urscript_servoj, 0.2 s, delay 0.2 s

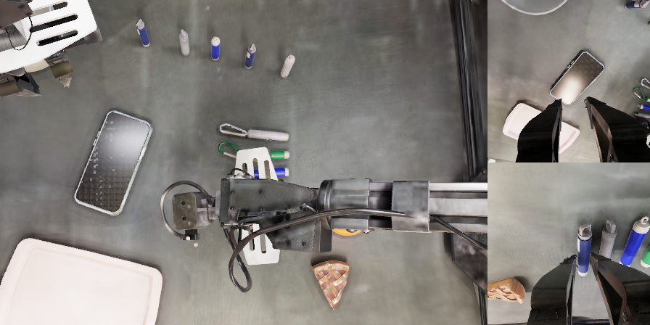R joints -4 27 6 -3 75 -7, 41 -99 20, 3 -32 -95, 100 8 0, 12. L joints 31 -3 10 1 84 -83, 167 184 200, 0 2 -100, 38 -93 -2, 25. Camera -3 1 701, 16 -7 -98, 0 -100 7
servoj([-0.0669, 0.4695, 0.1060, -0.0562, 1.3045, -0.1135]) # right
rq_move(209) # right
servoj([0.5422, -0.0530, 0.1659, 0.0175, 1.4645, -1.4475]) # left
rq_move(156) # left

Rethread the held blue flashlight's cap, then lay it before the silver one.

servoj([-0.0602, 0.4790, 0.1052, -0.0581, 1.3124, -0.1131]) # right
rq_move(255) # right
rq_move(152) # left
